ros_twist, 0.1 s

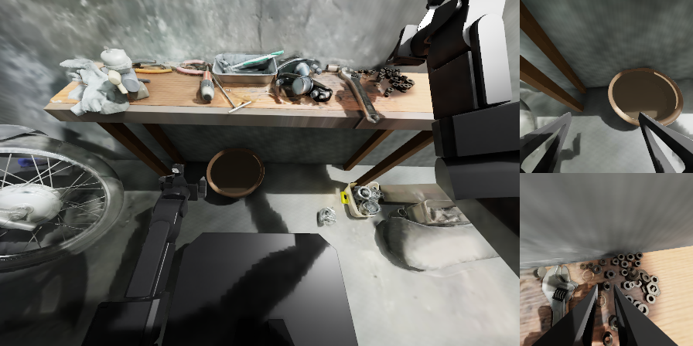R 736 -389 64, 69 -10 -72, -15 -99 0, 23. L 477 280 -234, 86 11 -51, 2 -98 -17, 99. Base. Camera 218 21 267, 50 -2 -87, 0 -100 3

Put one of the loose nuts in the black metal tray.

right_twist: {linear: {x: -0.034, y: -0.006, z: -0.006}, angular: {x: 0.02, y: 0.17, z: -0.06}}
right_gripper: {position: 0.037}
left_twist: {linear: {x: 0.000, y: 0.000, z: 0.000}, angular: {x: 0.00, y: 0.00, z: 0.00}}
left_gripper: {position: 0.099}
cmd_vel: {linear: {x: 0.000, y: 0.000}, angular: {z: 0.00}}
